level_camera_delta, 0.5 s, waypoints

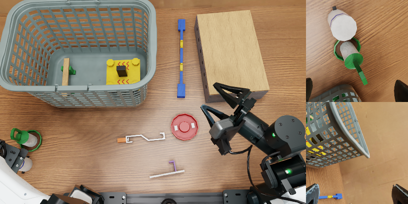R 123 604 226, -74 6 67, 26 -89 37, 76. L -444 715 119, -29 93 23, -88 -36 32, 85. Camera 895, -3 94 34, 100 4 0

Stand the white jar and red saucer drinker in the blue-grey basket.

R500500500500500500501 L474595484477476462501
